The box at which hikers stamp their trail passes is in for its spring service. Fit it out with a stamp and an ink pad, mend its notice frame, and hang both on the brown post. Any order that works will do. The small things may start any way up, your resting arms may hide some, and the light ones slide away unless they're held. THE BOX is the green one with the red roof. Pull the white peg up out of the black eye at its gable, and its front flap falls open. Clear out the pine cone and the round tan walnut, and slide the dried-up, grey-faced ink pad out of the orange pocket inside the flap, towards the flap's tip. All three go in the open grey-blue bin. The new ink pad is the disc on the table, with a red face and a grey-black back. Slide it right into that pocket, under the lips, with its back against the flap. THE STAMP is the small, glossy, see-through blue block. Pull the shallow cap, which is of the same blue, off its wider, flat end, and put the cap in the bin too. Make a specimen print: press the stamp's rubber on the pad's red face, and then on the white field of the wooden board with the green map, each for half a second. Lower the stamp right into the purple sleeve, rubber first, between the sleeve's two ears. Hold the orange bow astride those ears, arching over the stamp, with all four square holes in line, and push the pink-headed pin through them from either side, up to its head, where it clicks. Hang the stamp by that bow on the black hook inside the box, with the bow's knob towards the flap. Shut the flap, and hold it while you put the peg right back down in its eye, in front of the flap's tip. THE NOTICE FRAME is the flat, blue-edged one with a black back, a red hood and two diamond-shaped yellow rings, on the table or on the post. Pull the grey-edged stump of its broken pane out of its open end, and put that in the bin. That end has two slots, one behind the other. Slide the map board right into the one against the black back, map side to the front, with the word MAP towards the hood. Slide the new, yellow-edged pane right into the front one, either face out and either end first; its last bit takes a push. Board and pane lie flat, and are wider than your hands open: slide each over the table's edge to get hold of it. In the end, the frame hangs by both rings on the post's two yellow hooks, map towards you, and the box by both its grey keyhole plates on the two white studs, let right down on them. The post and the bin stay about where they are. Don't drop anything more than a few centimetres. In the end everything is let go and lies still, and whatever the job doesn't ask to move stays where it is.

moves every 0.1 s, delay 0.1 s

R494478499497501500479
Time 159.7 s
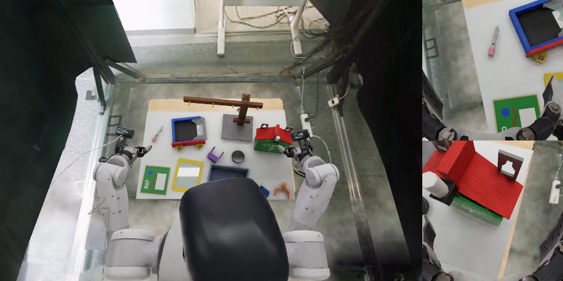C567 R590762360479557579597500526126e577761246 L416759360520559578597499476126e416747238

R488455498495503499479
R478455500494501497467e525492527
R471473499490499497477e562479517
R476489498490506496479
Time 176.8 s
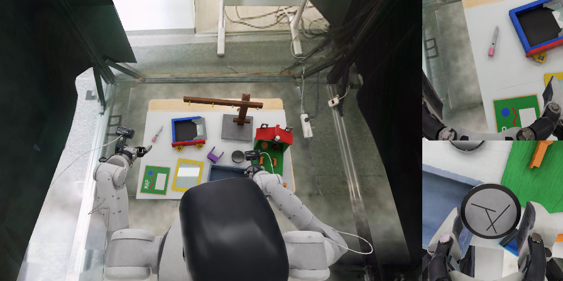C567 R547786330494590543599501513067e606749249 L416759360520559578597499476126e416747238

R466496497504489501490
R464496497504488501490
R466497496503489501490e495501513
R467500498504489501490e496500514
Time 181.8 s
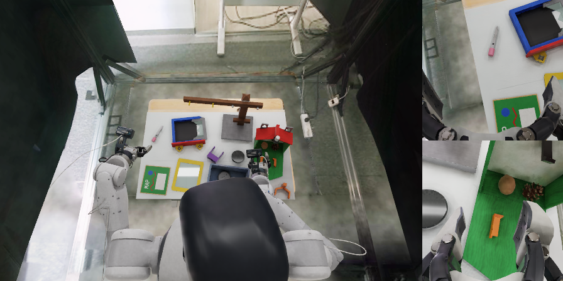C567 R556786352514550585597474499060e601752240 L416759360520559578597499476126e416747238

R513516506503504499492e480510486
R510515503502503500495
R510512503502503499500
R507509503
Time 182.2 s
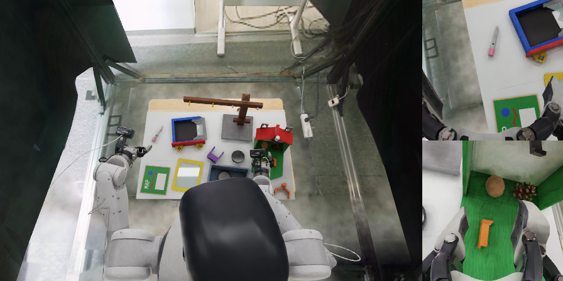C567 R562791355520544588596473491052e595755236 L416759360520559578597499476126e416747238

R505508502501502500500e487505493
R505506503e485506491
R505508501501502500500
R506506502
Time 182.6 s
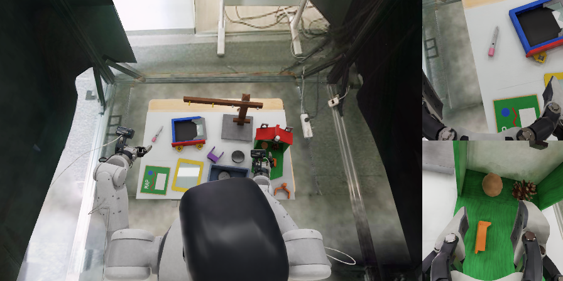C567 R564794356522542588596473489052e591757234 L416759360520559578597499476126e416747238

R505506502
R503503502
Re494502497
Re494502497
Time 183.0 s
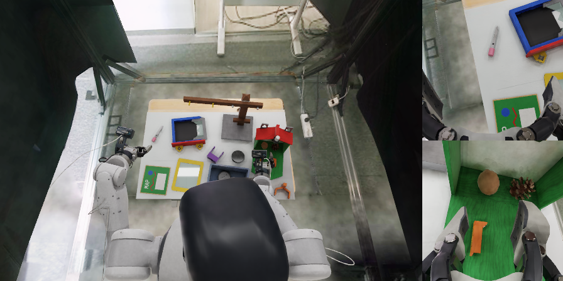C567 R565796356523541588595472488052e590757234 L416759360520559578597499476126e416747238

hold
hold
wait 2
R501505512501497500500
R501509522501494500500
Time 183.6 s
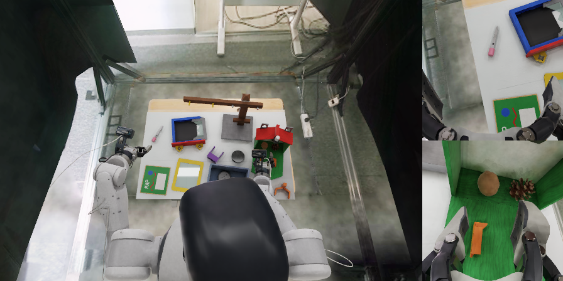C567 R565797357522541588595473489052e589758234 L416759360520559578597499476126e416747238

R504507519500497499500
R504504516500498499500
R502505516500497500500
R503504515501497500500
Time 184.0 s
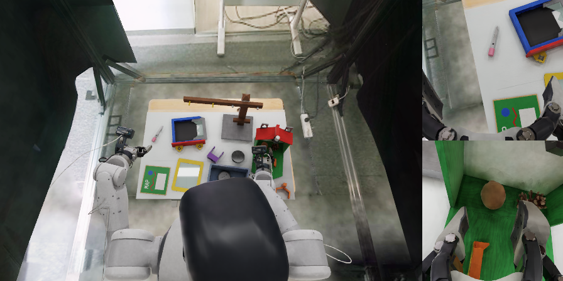C567 R566800364517541590596472494052e589758239 L416759360520559578597499476126e416747238

R503503513
R502502508
R501501507
R500501507500499500500
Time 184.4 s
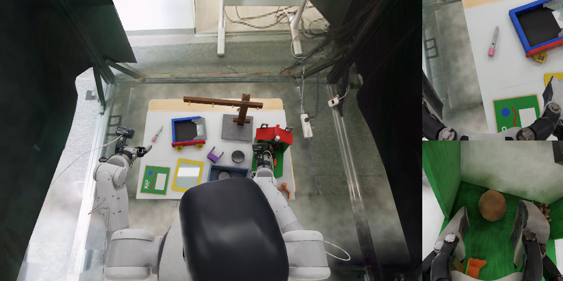C567 R567801368516540590596472496052e589758242 L416759360520559578597499476126e416747238

R500501507
R501501507
R501502507
R500501506
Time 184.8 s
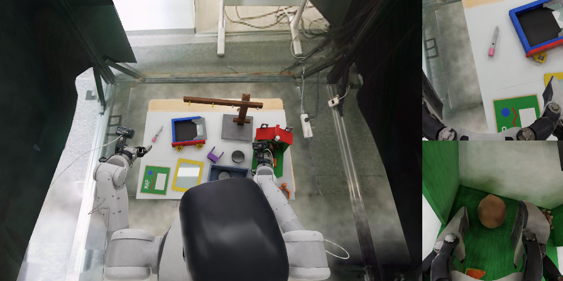C567 R567802371515541590596472497052e588758244 L416759360520559578597499476126e416747238

R500500504500500501460
R499499502500500501460
R500499501500500500461
R500499501500500500469
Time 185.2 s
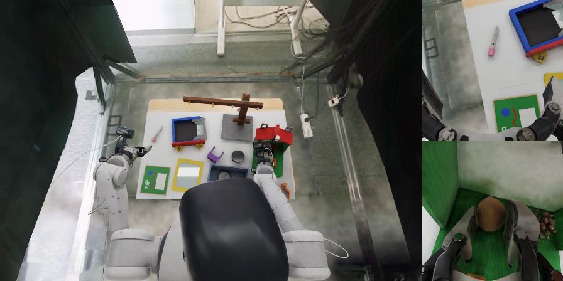C567 R567803372514541590596472497032e588759245 L416759360520559578597499476126e416747238

R500499501500500500469
R500499501500500500469
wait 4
R499495489
R497489478
R495486470
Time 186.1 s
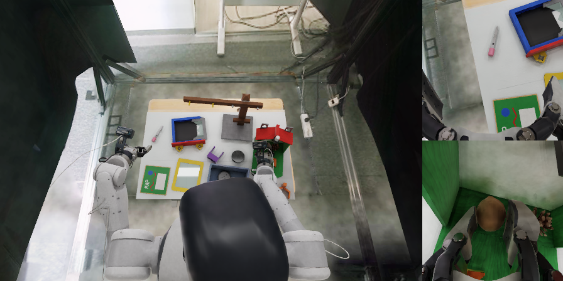C567 R567801370515541590596472497032e589758243 L416759360520559578597499476126e416747238

R495484467
R496487471
R487488476498496501490
R478487478496493503490
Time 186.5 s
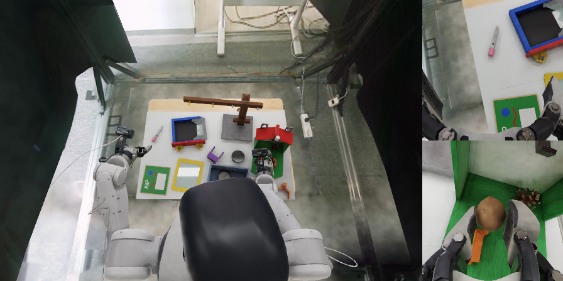C567 R564795358514542590596473498032e593756233 L416759360520559578597499476126e416747238

R473485478497492504490
R472487479496491504490
R470489479495490503490
R470488480496491503490
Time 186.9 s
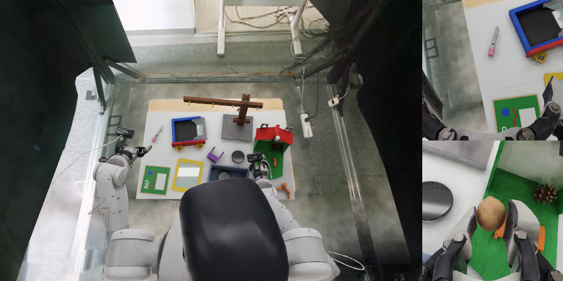C567 R554790350501547588597478511032e597753229 L416759360520559578597499476126e416747238

R469491480496491504490e501497491
R469493479496490504490e500498492
R470494479495491504490
R469496479495490504490
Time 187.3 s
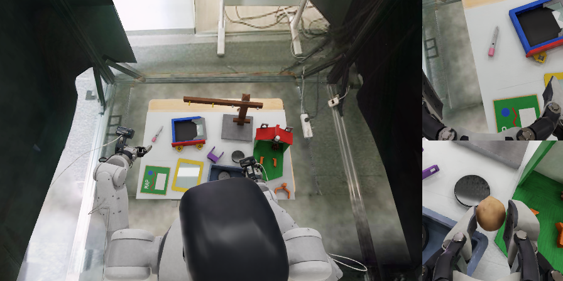C567 R543787343488551585596483524032e598752227 L416759360520559578597499476126e416747238

R469499479496490505490
R470501479495491504490
R469503479495490504490
R470504481496491504490
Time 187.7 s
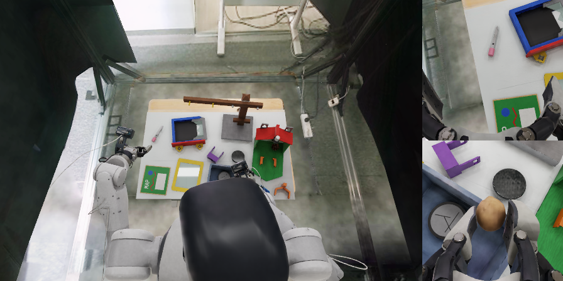C567 R529786334471557577592492540032e598752226 L416759360520559578597499476126e416747238

R476504484497493503490
R481503488497494503490
R490508494499497501490
R496513498
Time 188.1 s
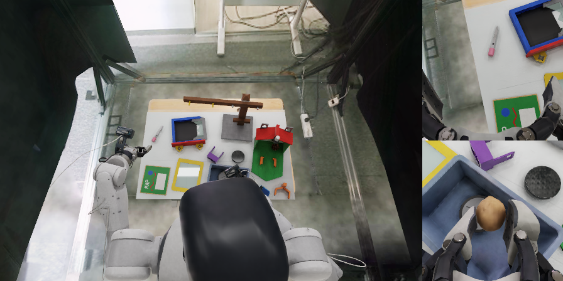C567 R520788329462558572587498549032e598752226 L416759360520559578597499476126e416747238

R497514498499499501490
R498511498
R499509499
R499508499
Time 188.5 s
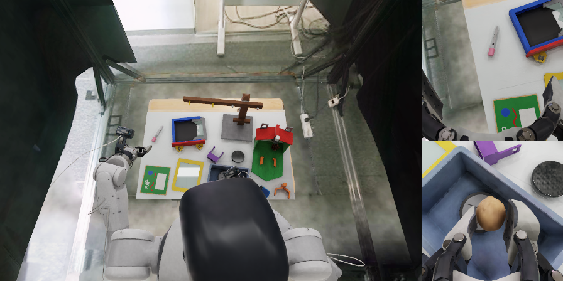C567 R519792328461559571587498550032e597752226 L416759360520559578597499476126e416747238

R498508498
R498507498
R498507498
R499505498500499500514
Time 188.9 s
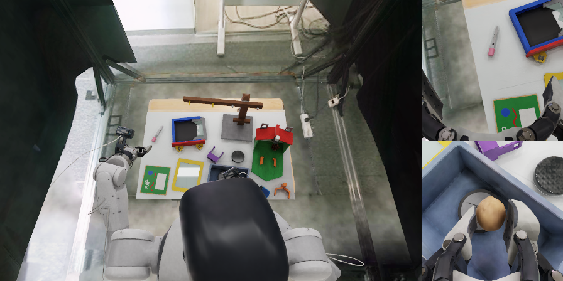C567 R518795328461559571587498550032e597753226 L416759360520559578597499476126e416747238

R499502499499499500513
R500501499499500500511e496501496
Re496501496
hold
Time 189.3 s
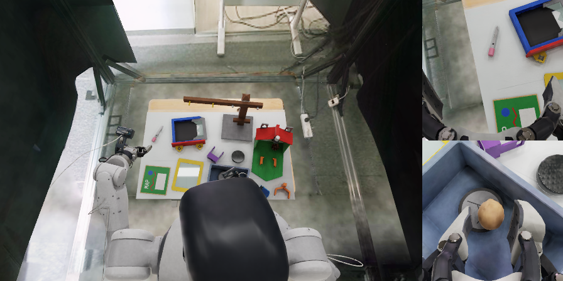C567 R518796328460559570586499550043e596753226 L416759360520559578597499476126e416747238

hold
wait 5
R500485500 L514506500496502502500
R501470501 L528511499492503503500
R502461503502501500500 L537511500491505503500
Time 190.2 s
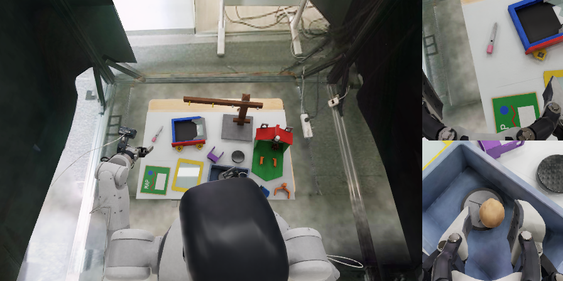C567 R518793327460560569587499550043e596753225 L419762359519563575597500475126e416747239

R501476503 L524506501495503502500
R512487507503503499500 L524506501495503502493
R526492512504506497500 L529511499492504503493
R532491515506508497500 L537512501492505503495e495498517
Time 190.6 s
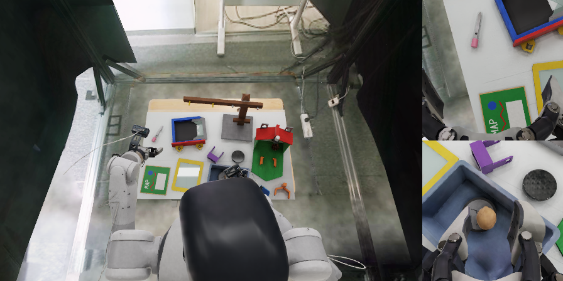C567 R522784329464558573588497547043e597752225 L430766358520571567596502471122e416748243

R519495509504505498500 L523507501495503502500e490496510
R520500509503505498505 L522508500495504503500
R528501513504507497505 L528512499492504504500
R535503515505508496500 L536513499491504503500
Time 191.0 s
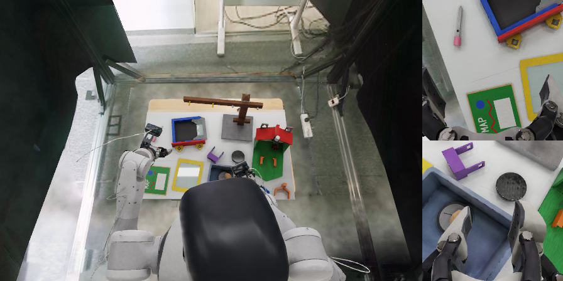C567 R531782334473554579592491538046e599750224 L440770357519578559594503466120e415747249

R521503509503505498500e499498494 L524507501495503502500e492494516
R522505509503505497500e497500494 L524507501495503502492e488492518
R528506513505508497500 L527512500492504504493
R535508516505509497500 L535513499490505504495
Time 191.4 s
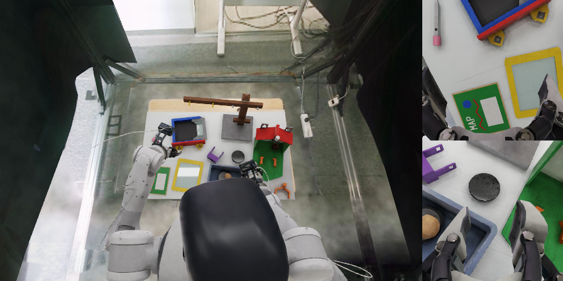C567 R542783338482550585595485529048e599749222 L451774357518585550592503462115e414746257

R521506509503505498500 L523507500494503502500
R521507509503506497505 L523507501495503502500e495492521
R527509512505507497505 L528512500492503504500e487484531
R533511515505508497500 L533513500491505505500
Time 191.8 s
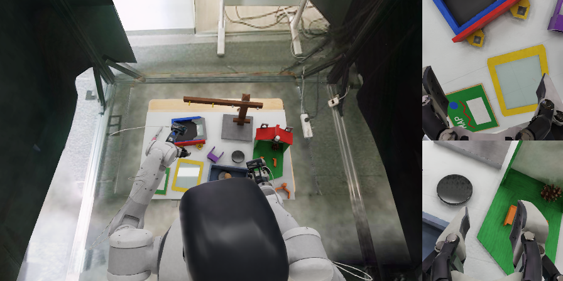C567 R552785343493545589596480518051e599750221 L462778356517590540591502458113e416744266

R521508509502505498500 L520508500495504503500
R520509509503505498500 L518508500495503504493
R527510513505507497500 L526512499492503504493e498477536
R533515515505509497500 L532513500491505505495
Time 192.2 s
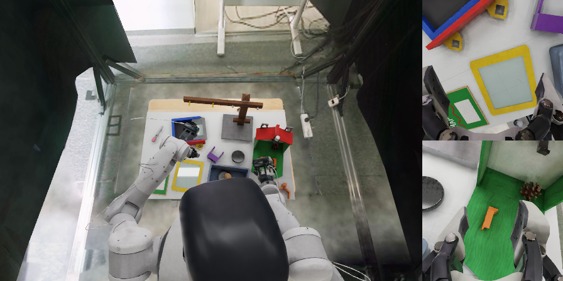C567 R562789347502540592597475509052e598750221 L473782355515594530589501453109e415738278

R520509510503505498500 L516508502495503504500
R520510509503505498506 L520507500495503503500e511486523
R526510513505507497506 L527511499492504504500e518482530
R530514514504508497500 L531511501492505505500
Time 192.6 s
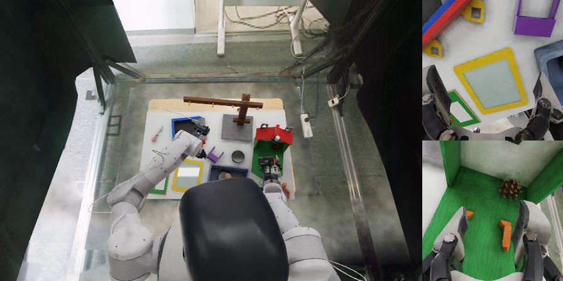C567 R572793351512534593596472498056e595752223 L483786354511598519586500449106e419731290

R520509510503505498500 L520508502495502503500
R509504504 L516507501496502502492
R502500502 L516507499495502502492e514486517
L517506499495502502495e514483518
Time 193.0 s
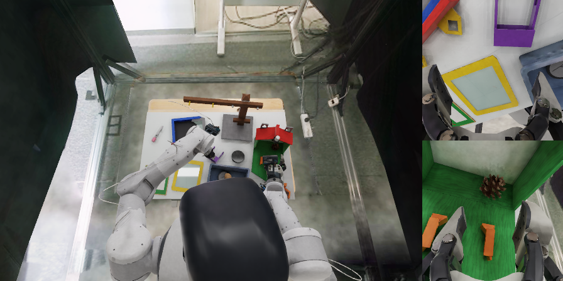C567 R578797354518531593595469492058e593754225 L490789354508599512584500446103e427728297

L509504503498502503500
L509504501498501502500
L508503500498501501500
L507502499498501501500e506486511
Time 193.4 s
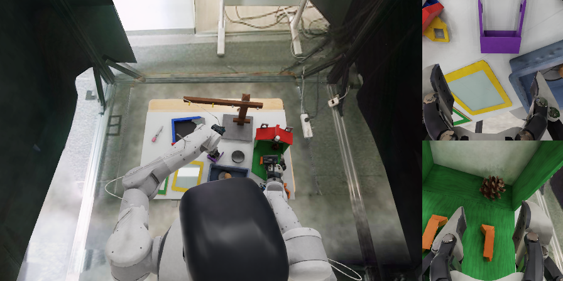C567 R579796354518531593595469492058e593754225 L496791354506600506583499444099e433723302

L506503499498501501500e504483512
L502502504500501503500
L505503502499501502500
L506502500
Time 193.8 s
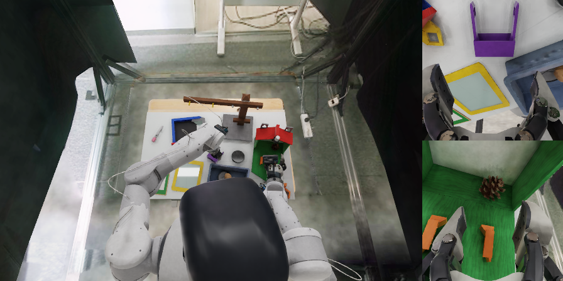C567 R579796354518531593595469492058e593754225 L499792353504600504582499443099e435719305

L502501499e501491506
Le499491505
L496499503
L498500501
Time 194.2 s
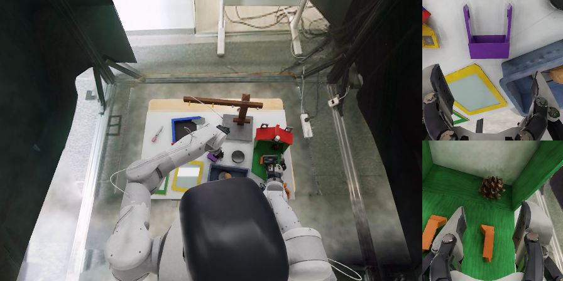C567 R579796354518531593595469491058e593754225 L500793353504600503582498443099e437717306

hold
hold
R502504509499501503500 L499515500500500500485
R503507517498502505500 L499529500500500500485
R505506519499502505500 L500533497499500501491
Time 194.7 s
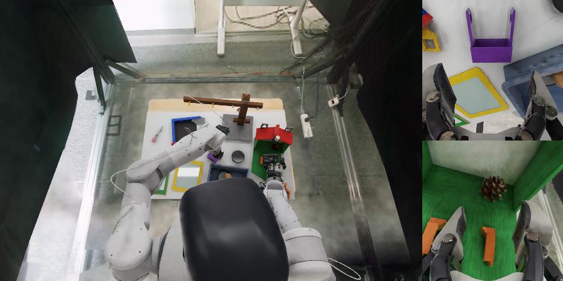C567 R579797357518532593596472491058e592755227 L500796354504600503582498443089e437717306

R503504513499501503500 L501521497
R504504513499501503500 L501516499e506498502
R503506515499501504500 L500516500e506497502
R504505514499502503500 L498514501
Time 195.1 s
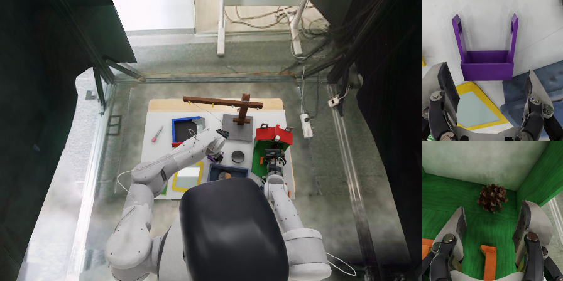C567 R580800363518535592597478490058e590757232 L500805353504600503582498443084e440720305

R503504512499501503500 L500512500
R501502507 L501508499
R502502506 L501504499499500500460
R501503506 L501501499500500500460
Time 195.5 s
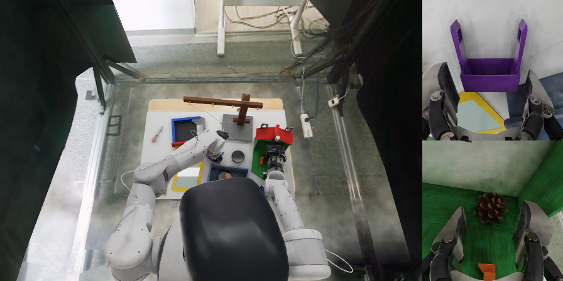C567 R582801367518536592598481489058e589758236 L500809354503600503582499443078e442720305

R501503506 L501500499500500500460
R500503506 L501500499500500500460
R499503506 L500501500500500500460e499494504
R499502505 L500501500500500500460e499494504
